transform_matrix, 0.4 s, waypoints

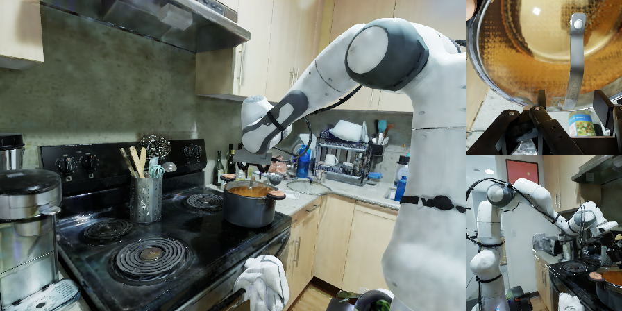R 560 -353 181, 19 -43 -88, 91 41 0, 53. Camera 82 464 426, 58 -80 -17, -80 -59 6
matrix: -0.356 0.914 0.194 0.560 0.807 0.405 -0.431 -0.353 -0.472 0.003 -0.882 0.181; gripper: 0.053

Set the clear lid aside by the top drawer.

matrix: -0.358 0.914 0.193 0.558 0.807 0.407 -0.428 -0.351 -0.469 0.003 -0.883 0.181
